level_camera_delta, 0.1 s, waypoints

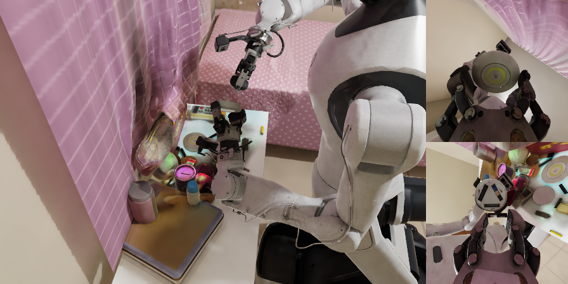R 75 644 888, -42 61 -67, -7 72 69, 40. L 37 675 825, -5 -50 86, -67 -63 -41, 94. Camera 936, 0 71 71, 100 1 0

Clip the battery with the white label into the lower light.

R490505470497497499486 L500499500500501500466
